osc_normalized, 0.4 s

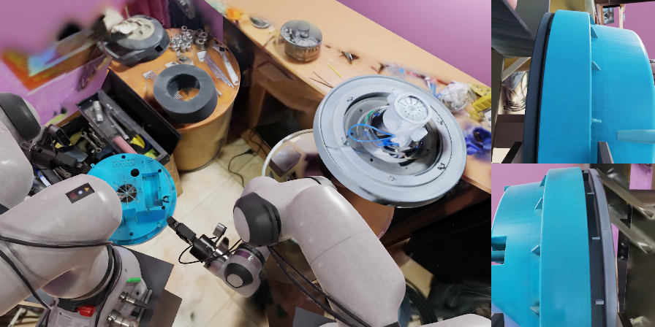R 216 255 126, 31 94 15, 7 14 -99, 80. L 272 551 176, 1 -98 -19, -8 -19 98, 55. Camera -2 1 1110, 46 7 -89, 30 -95 8

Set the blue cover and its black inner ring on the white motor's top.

[0.059, 0.028, 0.030, -0.036, -0.001, 0.022, -0.80, -0.003, 0.000, 0.001, 0.000, 0.000, 0.000, 0.66]
